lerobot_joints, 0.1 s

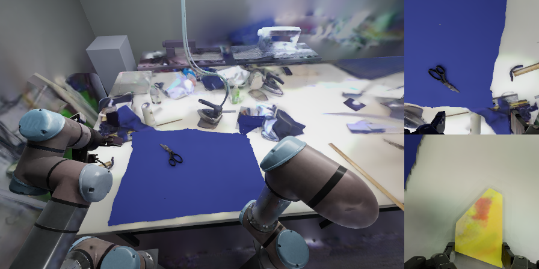R joints 36 -89 143 -143 -90 106, 305 -503 13, -1 0 -100, 35 -94 0, 64. L joints 71 -127 112 -104 -82 -15, 372 358 425, 51 -3 -86, 3 100 -1, 87. Camera -103 14 969, 67 -4 -74, -8 -100 -2
{"right_j1.pos": 35.8, "right_j2.pos": -89.4, "right_j3.pos": 142.6, "right_j4.pos": -143.0, "right_j5.pos": -89.8, "right_j6.pos": 105.6, "right_grip.pos": 73, "left_j1.pos": 71.3, "left_j2.pos": -127.4, "left_j3.pos": 112.2, "left_j4.pos": -103.6, "left_j5.pos": -81.9, "left_j6.pos": -14.5, "left_grip.pos": 100}

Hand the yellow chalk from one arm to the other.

{"right_j1.pos": 35.7, "right_j2.pos": -92.1, "right_j3.pos": 141.4, "right_j4.pos": -139.4, "right_j5.pos": -89.8, "right_j6.pos": 105.5, "right_grip.pos": 66, "left_j1.pos": 71.3, "left_j2.pos": -127.4, "left_j3.pos": 112.2, "left_j4.pos": -103.6, "left_j5.pos": -81.9, "left_j6.pos": -14.5, "left_grip.pos": 100}
